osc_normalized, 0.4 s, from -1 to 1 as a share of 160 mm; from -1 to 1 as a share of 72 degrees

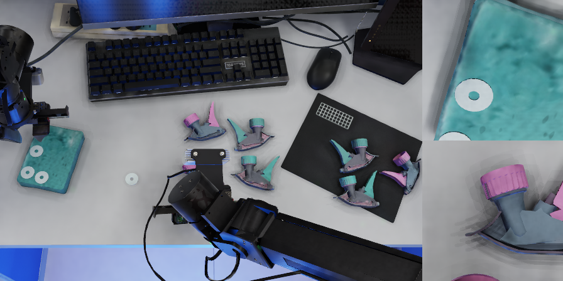R 268 -45 72, 57 21 -79, 12 -98 -18, 31. L 377 254 90, -1 1 -100, 9 -100 -1, 32. Camera -8 -12 870, 43 -8 -90, -3 -100 7

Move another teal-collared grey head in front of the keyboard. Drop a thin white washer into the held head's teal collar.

[-0.008, -0.035, -0.204, -0.013, 0.235, 0.014, 0.60, -0.005, 0.001, 0.001, 0.001, 0.000, 0.000, 0.27]
